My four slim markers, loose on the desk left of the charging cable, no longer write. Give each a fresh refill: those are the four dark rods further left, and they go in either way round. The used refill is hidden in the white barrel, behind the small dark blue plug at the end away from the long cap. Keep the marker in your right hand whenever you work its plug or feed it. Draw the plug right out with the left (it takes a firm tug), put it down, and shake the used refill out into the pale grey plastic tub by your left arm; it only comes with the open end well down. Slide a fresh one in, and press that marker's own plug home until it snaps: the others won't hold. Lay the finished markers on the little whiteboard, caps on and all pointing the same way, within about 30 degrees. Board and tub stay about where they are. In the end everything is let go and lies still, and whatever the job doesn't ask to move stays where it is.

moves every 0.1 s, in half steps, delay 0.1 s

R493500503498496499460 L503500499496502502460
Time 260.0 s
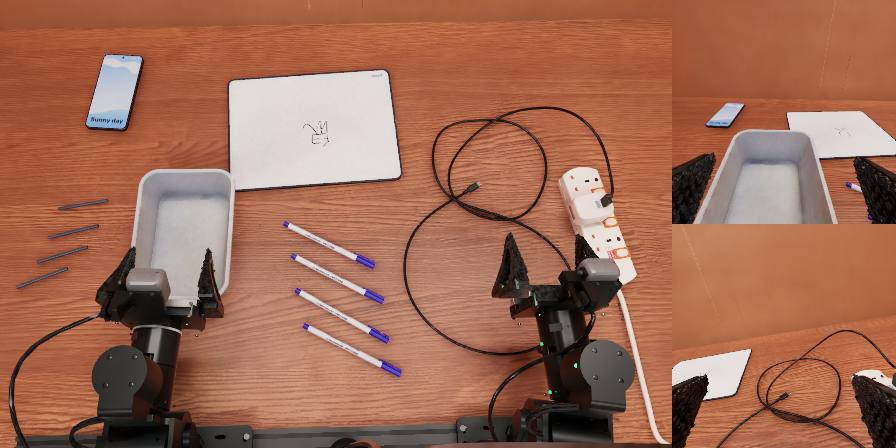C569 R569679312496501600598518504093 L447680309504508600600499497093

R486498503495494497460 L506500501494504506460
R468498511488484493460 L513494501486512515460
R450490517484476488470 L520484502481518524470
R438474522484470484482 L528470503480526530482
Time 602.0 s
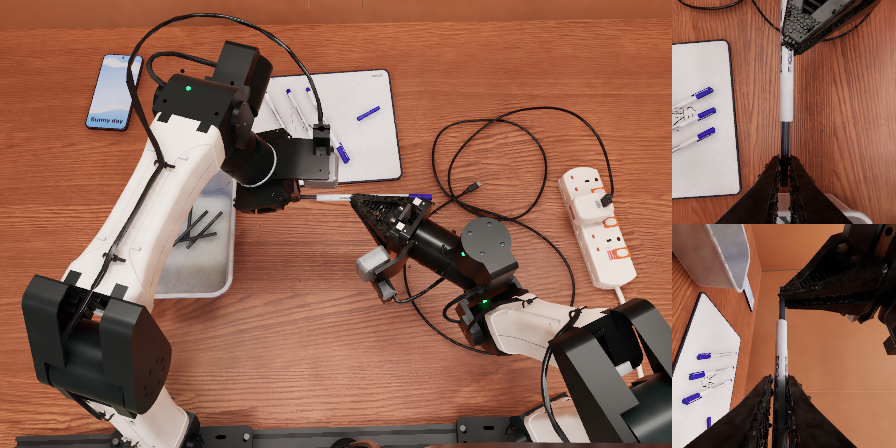C569 R506682326417504556499400507008 L489682327540592500497501400004

R501504505 L535508507495498501497
R502504504 L524508507495498501516
R502504504 L515508506495498501516
R501504503 L506508510496496502511
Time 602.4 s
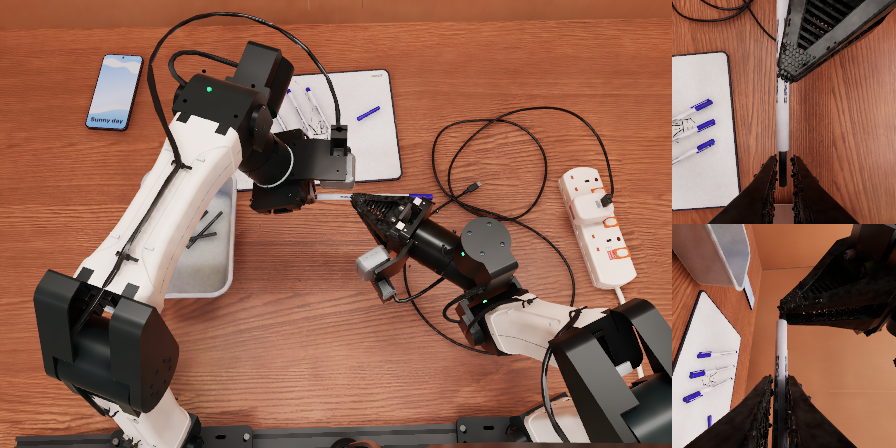C569 R507682327418505557499400507008 L493682327541591499496501400013

R498504499 L503508514496494502500
R498504499 L502508515496494502500
R497502498 L502508513496494502500
R496502495 L487506511
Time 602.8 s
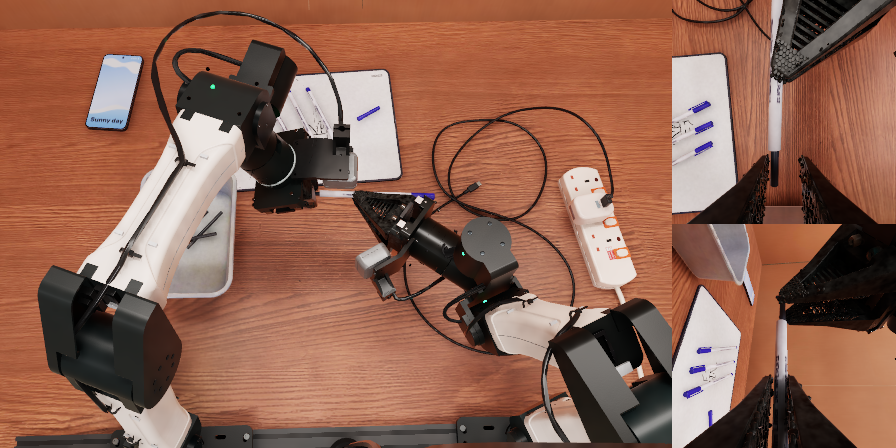C569 R507683328419505559499400507008 L494683327541591498496499400019

R494500494500494500493 L470500508
R494498494 L441496514
R496498495 L413492521503496502500
L405492527507496504500
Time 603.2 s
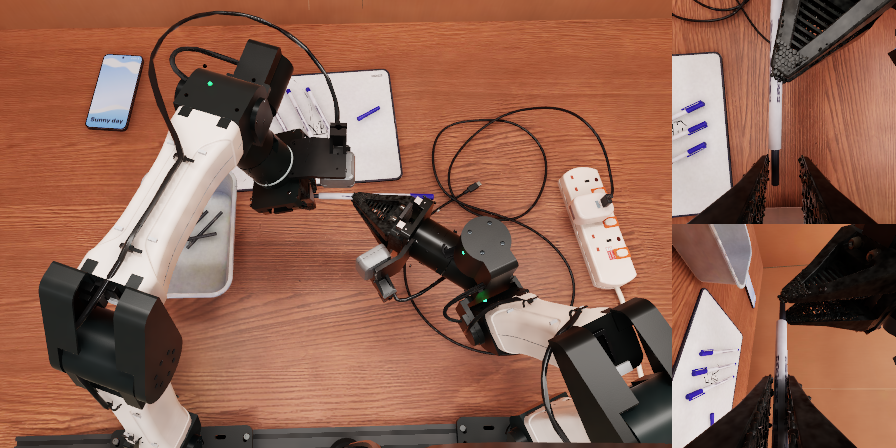C569 R507683327418505557499400508008 L492682326543590494497495400019

R498498499498500503493 L431512550511488504500
R498498499495500504493 L467530567512482503500
R500498500494500506493 L485548580509476501500
R502496501494500506493 L481550556500476504500
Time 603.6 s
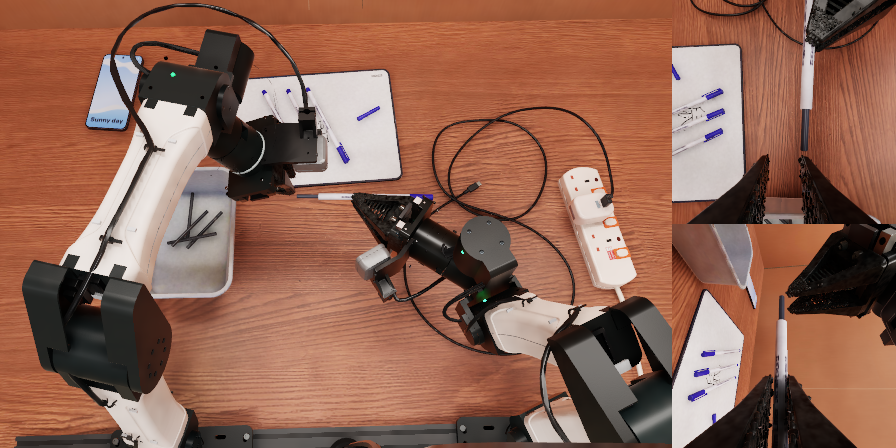C569 R507683327418506557499400509008 L487683333547588501501500400019

R500496500489500510493 L483552555497474505500
R498496499483500513493 L488552563500470504500
R500496500478500517493 L494562573499466502500
R500494500482502515493 L485554556497470505500
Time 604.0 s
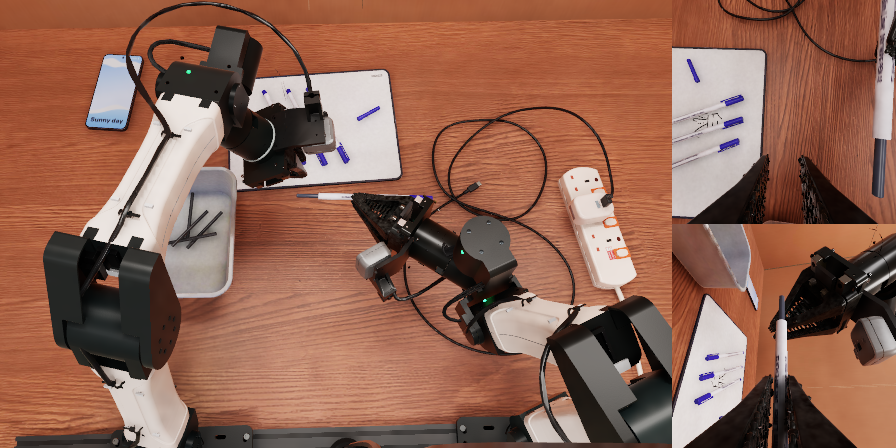C569 R507683327418506557503401515008 L490689343551586506510501400019

R498494499481500517493 L490552552497470505500
R500494500478502517493 L496552561500468504500
R500496500474502520493 L503564569499466502500
R500494500478500517493 L494558553495470504500
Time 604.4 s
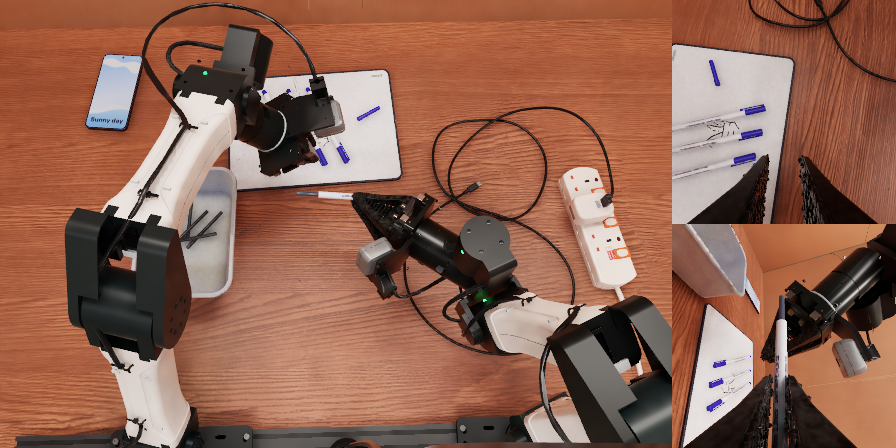C569 R507683327418506557510404525008 L494695352554583513521502402019

R502494501477502519493 L493554554495468504500
R500494500474502520493 L501548566501466503500
R501496498473502521493 L508554577502464501500
R501496498478502517493 L496548558498468503500
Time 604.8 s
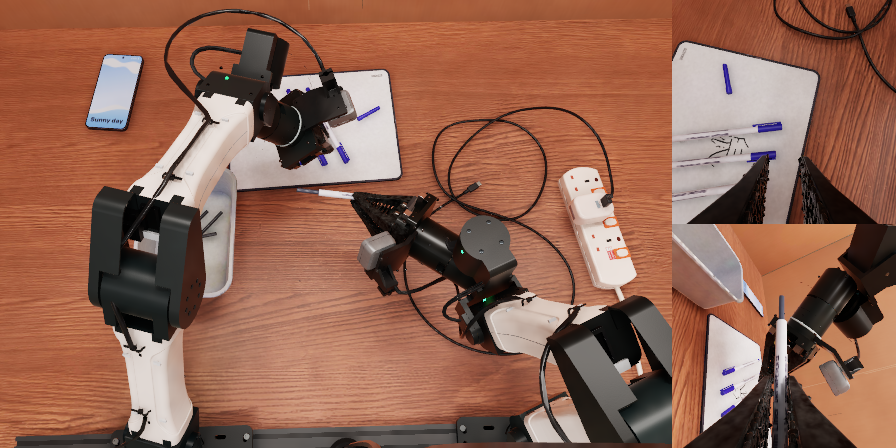C569 R507683327418506557518408536008 L500702359557580518531500405019

R501496498477502519493 L495550560497466505500
R500496500475502518493 L496544570502466504500
R502496501474502520493 L500546574504466505500
R501496498478502517493 L490546559500468507500
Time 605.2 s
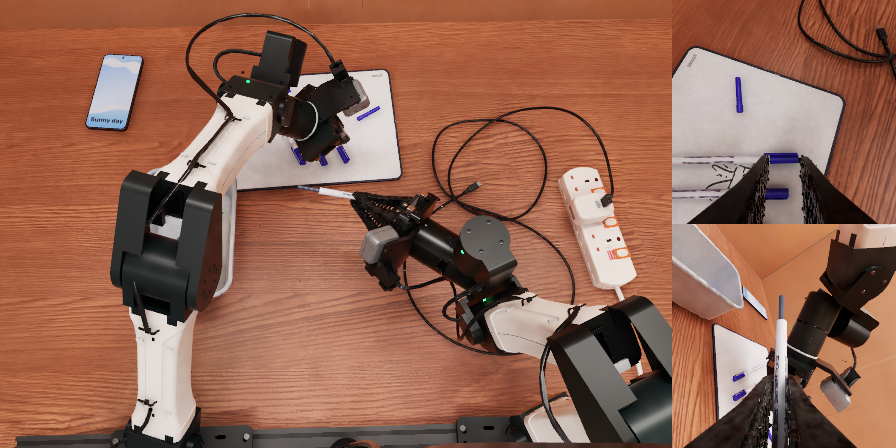C569 R507683327418506557526415546008 L506708367559577523540497408019

R501494498478502517493 L483542555499468509500
R501496498479502516493 L478534557504470509500
R502494501481502517493 L476530556506472510500
R501494498482502515493 L473530549505474512500
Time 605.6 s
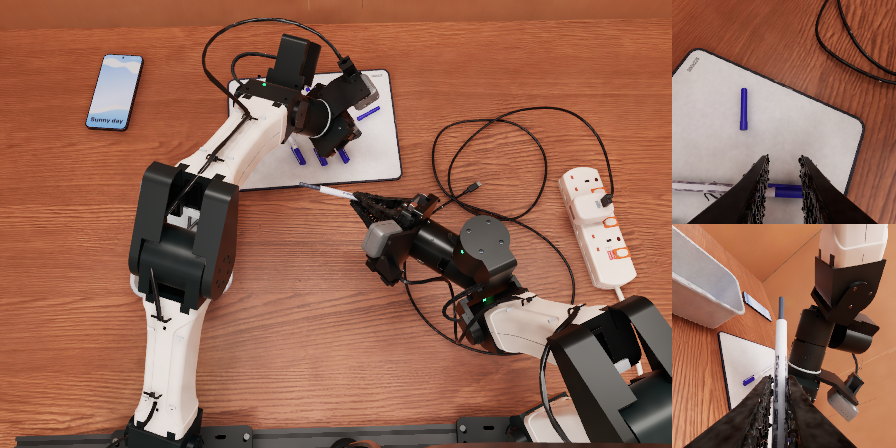C569 R507683327418506557532422554008 L510713372560576526546494411019

R501494498486500512493 L471528545505476512500
R503494499488500512493 L469526544505476512500
R500494500485500514493 L469524544506478513500
R498494499479500516493 L469524544506478513500
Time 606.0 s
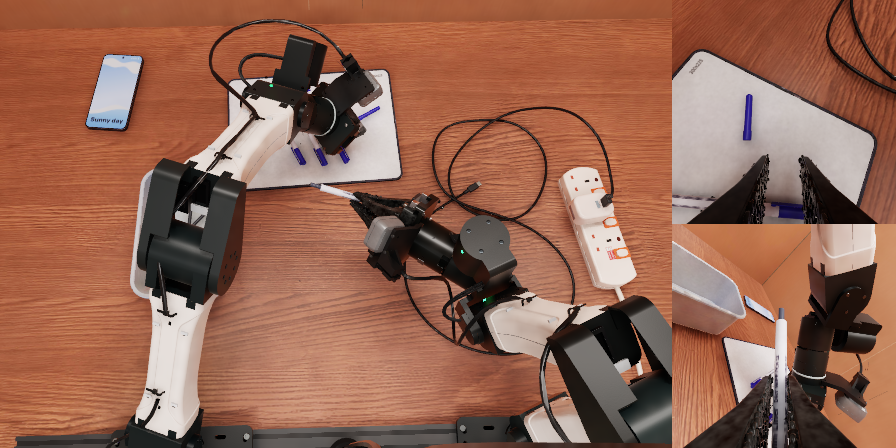C569 R507683327418506557536429560008 L512715374560575528550493414019

R500496500474502520493 L469526544506478513500
R501494498481502517493 L467524541506480513500
R501494498481502517493 L462520536506480513500
R501494498480500518493 L462516533506482513500
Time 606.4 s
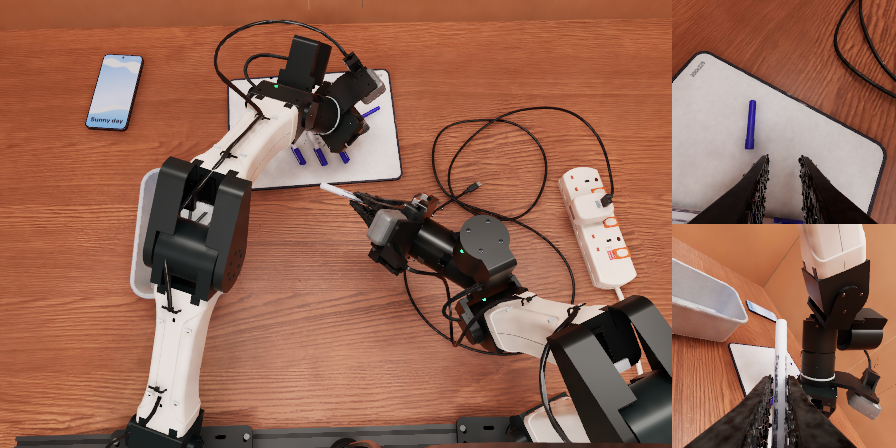C569 R507683327418506557542438567008 L513716376560575529552492415019

R501494498482502515493 L460516532507482516500
R501496498486500512493 L461516530507484516500
R501496498490500508493 L461516530507484516500
R501496498494500506493 L463514527506486513500
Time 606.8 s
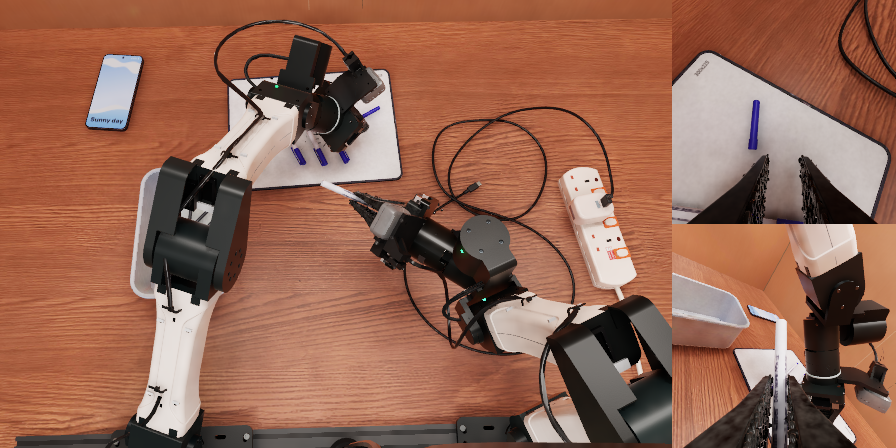C569 R507683327418506557546446571008 L513716377558575531553493416019

R499496497 L468512523505488512500
R501496498 L476508516502492508500
R501496498 L482504510501494505500
R499496497 L487502506
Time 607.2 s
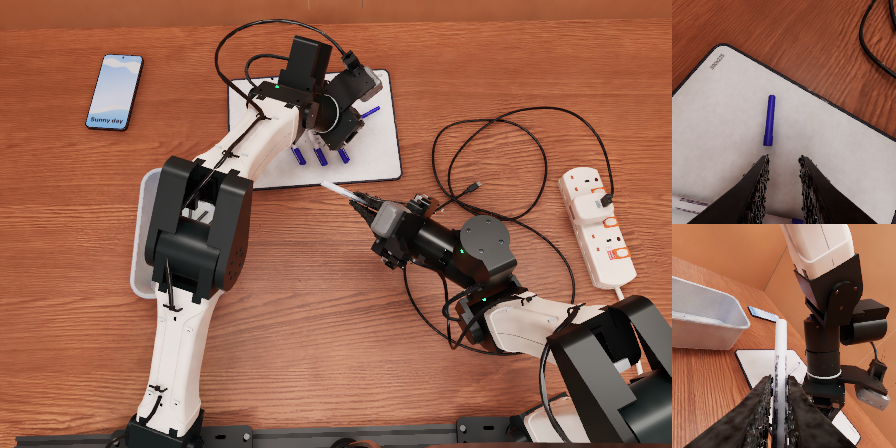C569 R507683327418506557547449572008 L511718379554577535557498418019

R499496497 L492502502
R501496498
R501496498
hold
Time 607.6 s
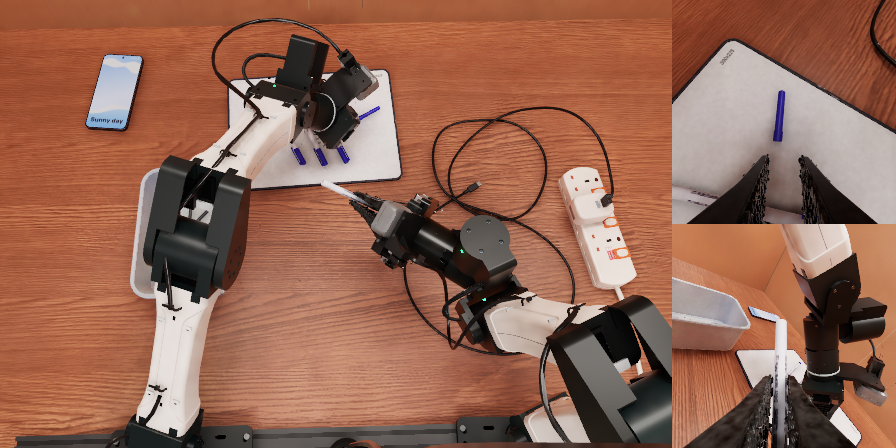C569 R507683327418506557547449572008 L509718380552578536558499419019

hold
hold
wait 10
R501502498504500498493 L505508508500504500500
R501502498506500494493 L510514515500508500500
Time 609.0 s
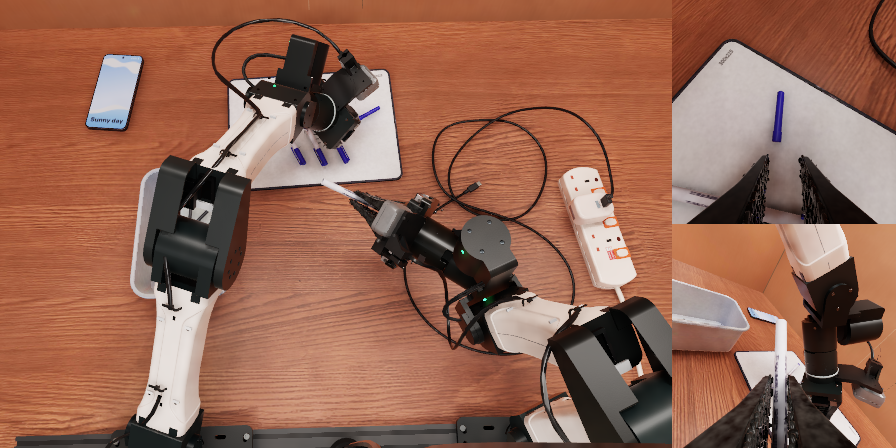C569 R507682327418505557547449572008 L509718380552577535558498418019

R501504498506500494493 L510512518501508498500
R501506498511500490493 L508512514503510499500
R500508500514500488493 L506508513504510500500
R500508500518500485493 L508508514504510500500
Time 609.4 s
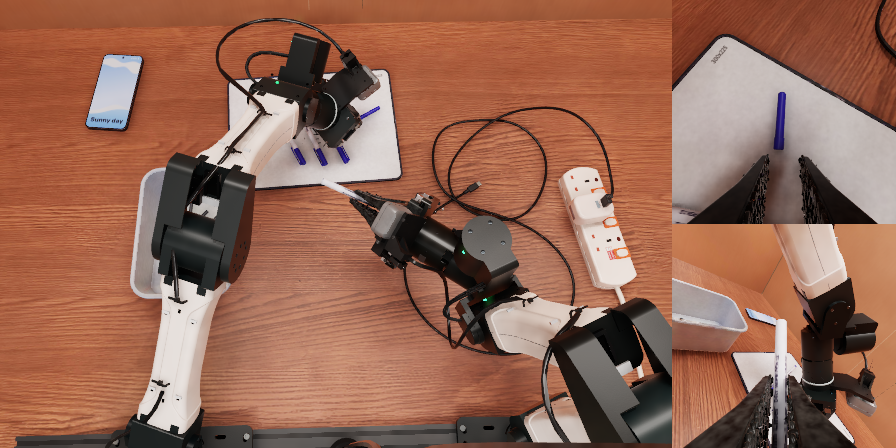C569 R507682327418504557546445570008 L510721381554578532556496417019

R500510500516500484493 L507510511504508500500
R500510500520500482493 L507512509504506500500
R500510500524500479493 L503512507504506500500
R500510500524500479493 L505508508504504500500
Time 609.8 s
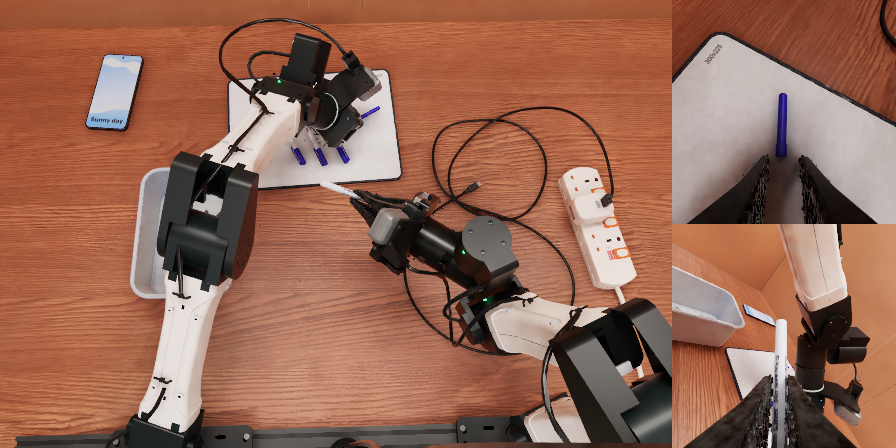C569 R507681327418504557542436564008 L511724382555578531554496416019

R500510500524500479493 L503508507504504500500
R500510500524500479493 L501508505
R500510500520500482493 L501508505
R500510500515500486493 L501508505
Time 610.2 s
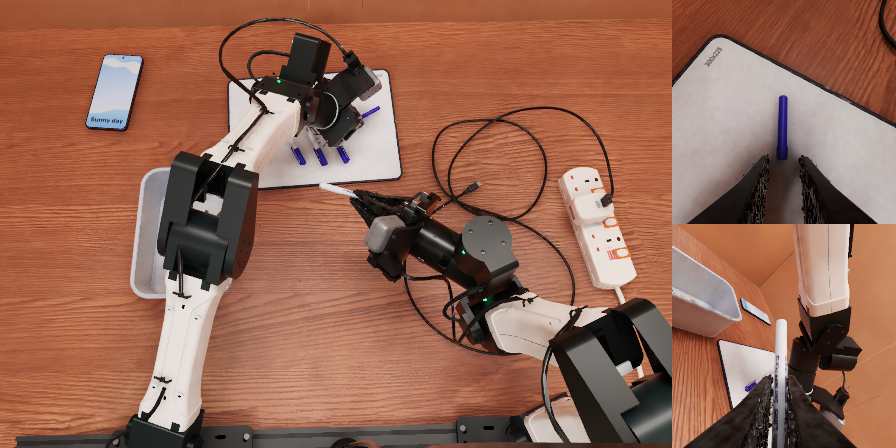C569 R507682327418504557536425556008 L511724383555577531553496415019

R500510500509500489493 L501508505
R500512500504500493493 L501508503
R500510500 L500508500
R500510500 L498508499
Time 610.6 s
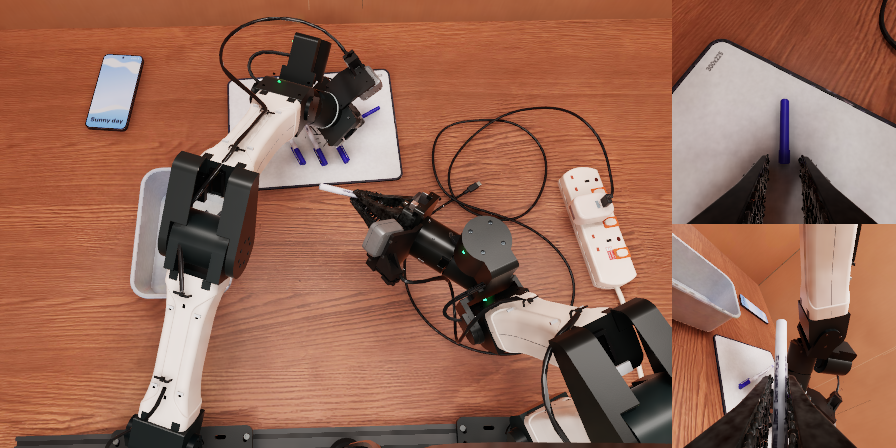C569 R507682327418504557532421552008 L512724383556577532552497415019

R500510500 L498508499
R500510500 L498508499
R500510500 L498508499
R500510500 L498506499
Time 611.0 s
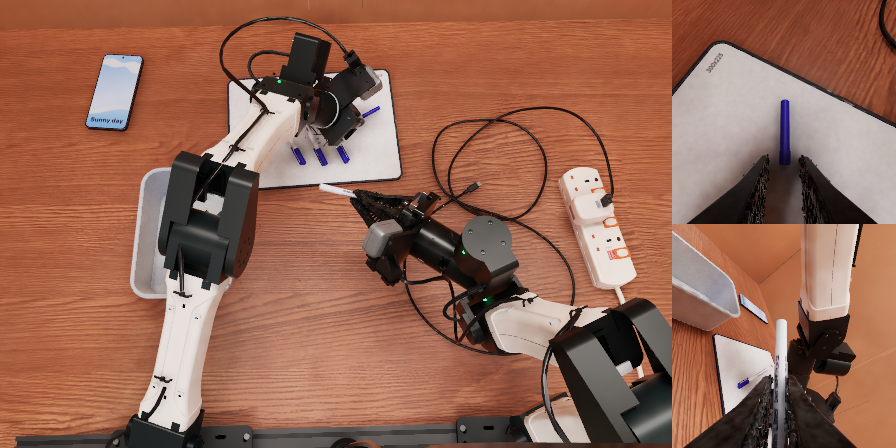C569 R507682327418504557532420551008 L512724384556577532552498414019

R500510500 L499506497
R500510500 L499506497
R500510500 L498506499
R500508500 L499506497
L498506499
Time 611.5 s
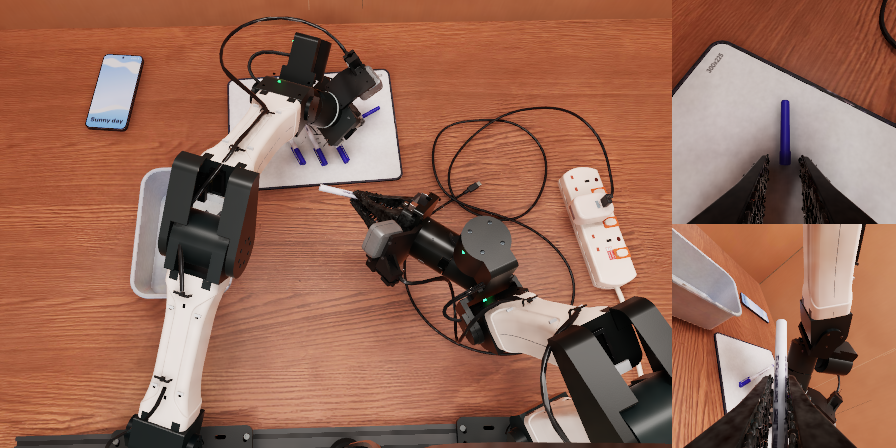C569 R507682327418505557531420552008 L512724384556577532552498414019

L499506497
L498506499
L498506499
R500500500500500500505 L498506499499498502495
L498506499499498502495
L497506498499500502492
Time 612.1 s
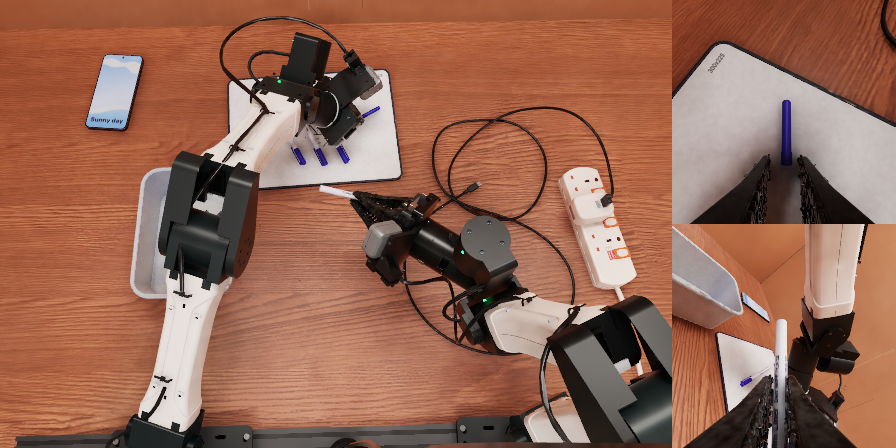C569 R507683327418505557531420552008 L511724384555577532552499415016

L498506496497500501493
L500506493497500501494
L502506492497500501495
L500506493496500500495
